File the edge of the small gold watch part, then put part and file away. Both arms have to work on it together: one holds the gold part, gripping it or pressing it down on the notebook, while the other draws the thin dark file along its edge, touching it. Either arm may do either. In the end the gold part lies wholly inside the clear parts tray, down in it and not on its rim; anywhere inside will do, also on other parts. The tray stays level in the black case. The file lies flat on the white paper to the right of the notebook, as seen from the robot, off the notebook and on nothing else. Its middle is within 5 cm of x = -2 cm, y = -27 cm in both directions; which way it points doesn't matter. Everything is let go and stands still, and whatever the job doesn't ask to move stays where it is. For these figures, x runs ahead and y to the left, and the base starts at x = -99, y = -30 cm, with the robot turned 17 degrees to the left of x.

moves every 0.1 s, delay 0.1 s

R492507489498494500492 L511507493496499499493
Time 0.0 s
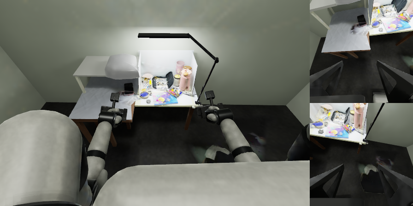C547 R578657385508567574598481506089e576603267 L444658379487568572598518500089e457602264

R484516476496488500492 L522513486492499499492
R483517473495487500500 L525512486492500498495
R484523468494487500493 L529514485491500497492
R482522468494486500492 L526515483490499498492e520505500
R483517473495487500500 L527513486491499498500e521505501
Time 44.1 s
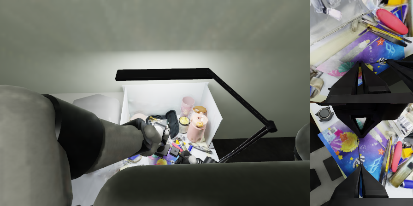C547 R531702322453585525545499589002e586602251 L512703332518598491590480462007e489581296

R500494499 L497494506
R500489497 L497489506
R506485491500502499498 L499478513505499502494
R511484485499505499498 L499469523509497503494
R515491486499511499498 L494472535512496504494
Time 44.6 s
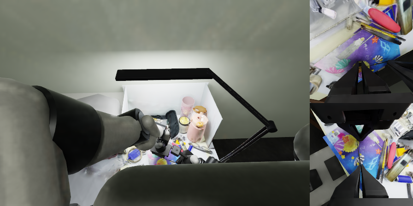C547 R533694322453583528548498588002e589601247 L515697332518598494591481462007e487576300

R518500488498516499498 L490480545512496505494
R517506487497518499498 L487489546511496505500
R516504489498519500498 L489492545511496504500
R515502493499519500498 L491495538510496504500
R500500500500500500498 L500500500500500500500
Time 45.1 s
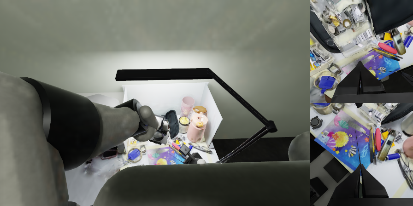C547 R542694320463584540571497571002e591601240 L509692350513599512594492467000e486572302

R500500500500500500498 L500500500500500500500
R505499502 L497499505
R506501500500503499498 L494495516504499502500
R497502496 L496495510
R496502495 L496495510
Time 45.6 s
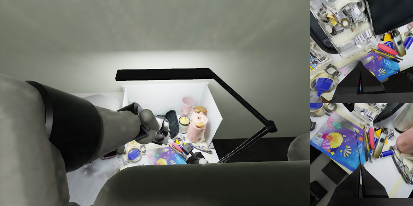C547 R544693322465583543574496567002e590601238 L511694348514598511594491468000e487574301

R496502495 L497495510
R502503493499507500498 L498495503502508503514
R510503492499515500498 L500497494500516505507
R515504491498518500498 L502499487499520506508
R512502492499518501498 L504500487499519505500
R513501494500518501498 L504500486499520505506
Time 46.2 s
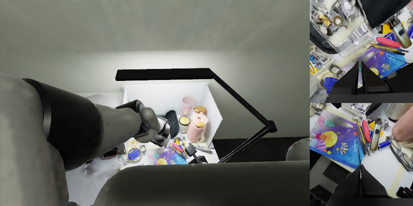C547 R549694319473584547585497553002e587602233 L510694345509599508587496451007e488572302

R513502492499518501498 L505498488499520505505
R513502492498518501498 L507497488499520504508
R513501493499518501498 L507498488499519504506
R513501493499518501498 L506499487499519505508
R513502492499519500498 L506499487499520505505
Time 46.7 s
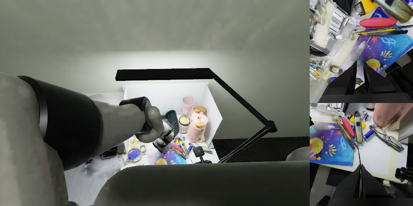C547 R556694317488584553597499524002e579605225 L512695337502600503566501425017e491570303

R512503493499519500498e466506488 L506505490499516503505
R510503494499518501498e462506490 L505511494500511502500
R507508495499513501498 L503508498501505501500
R505511496500508500498 L502504495
R507511496499505499498
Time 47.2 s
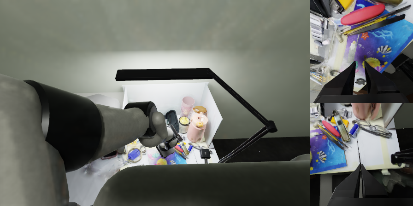C547 R561697314501585553600501495002e566607220 L514697333499600502551502414023e493571302

R506509499
R502508501e487502503
R502509500e486502502
R500507502
R499508500
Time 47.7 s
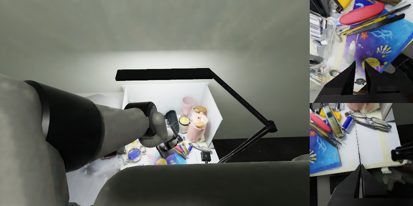C547 R563701313504585552600500493002e562608221 L514697333498600502551502414023e494571301

R501507500
R502503503
R502501503
R501500502
R501500502
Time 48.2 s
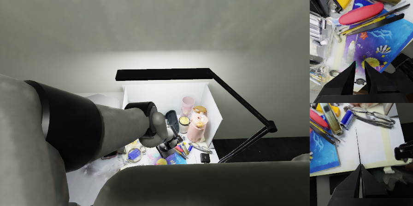C547 R563703312504585552600500492002e561608222 L514697333498600502550502414023e494571301

hold
hold
hold
hold
R502500502 L501502498499501499500
R503499504 L503503496
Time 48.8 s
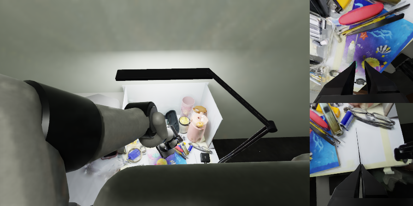C547 R563703313504585552600500493002e561608223 L514697333498600502550502413023e494571301

R503499504 L503503496
R502500504 L504503497499500499500
R502501503 L505505496
R502501502e493501502 L505504497
R501503501e492501501 L504504499499500499500
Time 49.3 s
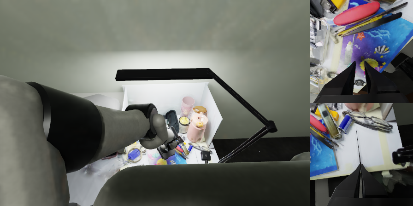C547 R565703316504585553600499493002e561609224 L515699332499600501549501413023e494573301

R498504499 L503505500
R497506497 L501504500
R499505498 L499503498
R500500500 L500500500
R500500500500500500498 L500500500
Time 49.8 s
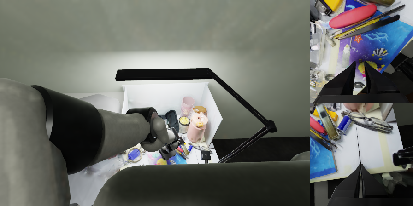C547 R565704316504584553600499492002e559609225 L516700331500600500549500413023e494574300

hold
hold
R500500499500500500514
R500500499500500500512
R500500499500500500509
hold
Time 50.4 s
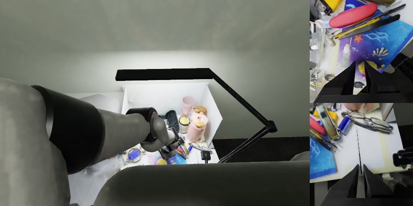C547 R565704316504584553600499492012e559609225 L516700331500600500549500413023e494574300

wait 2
R500496500
R500492500
R500482499500500500519
R499478492499500500519
R498475486498500501511
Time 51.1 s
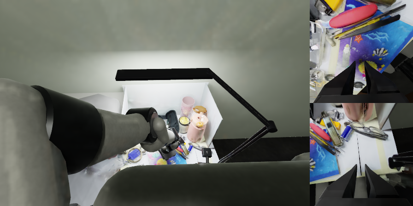C547 R565698318505583556600499493025e559609223 L516700331500600500549500413023e494574300

R498477483
R498480485e495493480
R498490489e494496488
R500493489
R498492490
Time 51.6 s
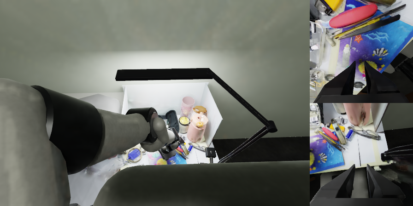C547 R565688313504584554600500493030e559606214 L516700331500600500549500413023e494574300

R499491490
R499494490
R500496491
R499496492
R499495493
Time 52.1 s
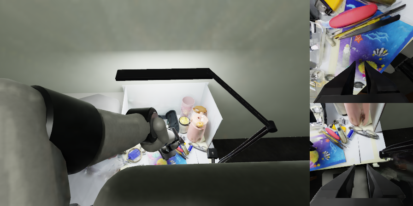C547 R565684310505584555600499492030e559604210 L516700331500600500549500413023e494574300

R499495493
R499497494
R499499495
R499501496
R499501497
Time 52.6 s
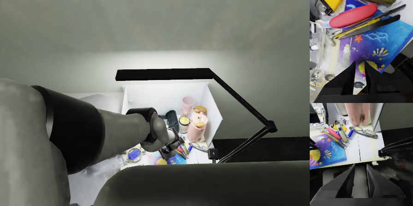C547 R565682309505584555600499493030e559603208 L516700331500600500549500413023e494574300

R499501497
R499501497
hold
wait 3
L499503499
L499505498
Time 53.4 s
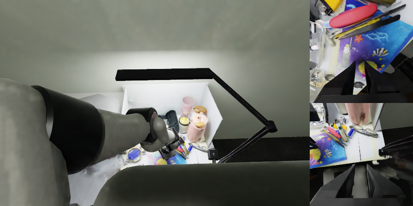C547 R565682308504584554600500493030e559603208 L516700332500600500549500413023e494575299

L498506497
L498505498
L499505499
L498505499
L497506498
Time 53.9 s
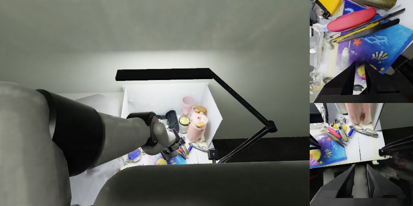C547 R565682308504584554600500493030e559603208 L518702332501600501549500413023e494577298

L496504498
L497502499
L497501499
L498500500
L498500500
L498500500
L498500500
L498500500
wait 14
L496500499
L493500498
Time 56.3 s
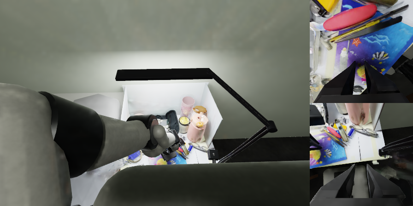C547 R565682308504584554600500492030e559603208 L517703331501600500549500413023e494578297

L493500497
L496501498
L499503500
L499502501
L499501502
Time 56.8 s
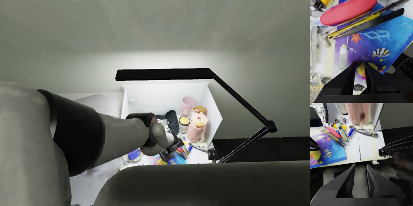C547 R565682308504584554600500492030e559603208 L516703330501600499548499412023e494577298

L499501501
L499501501
L499501501
L499501502
L499501502
L499502501
L499501501501499499492
L499501501501499499492
L498501501501499500495
hold
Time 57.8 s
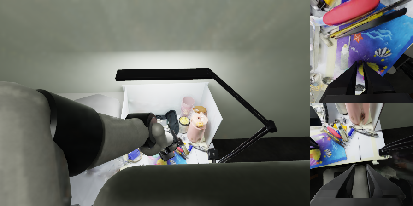C547 R565682308504584554600500492030e559603208 L515703331501600500548500412015e493577298

hold
hold
L500501500501499500485
L500501500501499500485
L500499500500500500494
L500500500500500500494
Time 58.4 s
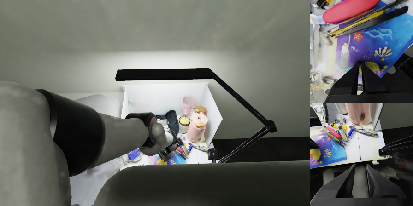C547 R565682308504584554600500492030e559603208 L515703331500600500548500412007e493577298

L500500500500500500494
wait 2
L501494500
L501488500
L503481504502492498494
L508474517506485495494
L507475522507482495494
